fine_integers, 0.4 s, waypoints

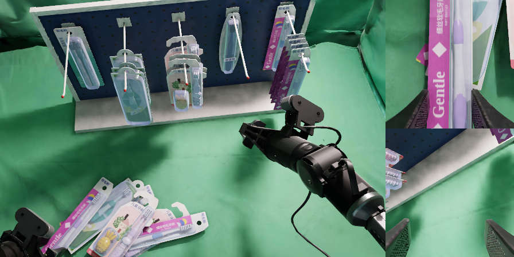R 372 -119 194, 63 32 -71, -18 -83 -53, 68. L 185 332 45, 40 -29 -87, -57 -82 1, 39. Camera -8 4 908, 49 2 -87, 0 -100 -2
37172,-11933,19392,-24917,4859,-8300,6794,18468,33232,4459,27594,-8552,7269,3945

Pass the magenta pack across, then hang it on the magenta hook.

34358,-5849,20831,-25022,6674,-6344,6852,20434,29158,11052,28199,-10036,7733,2832
